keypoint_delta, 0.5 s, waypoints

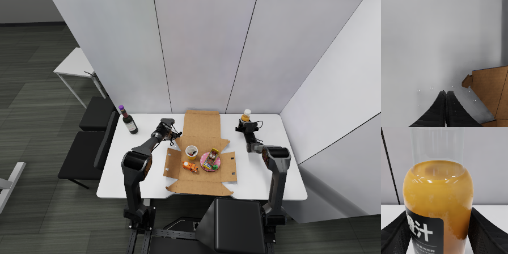R 346 926 646, -2 19 98, 100 1 1, 52. L -146 926 528, -2 94 33, 100 5 -6, 0. Camera 1022, -1 84 55, 100 1 0

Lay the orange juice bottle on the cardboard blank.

R477390470539489503458487502 L500500500500500500500500500
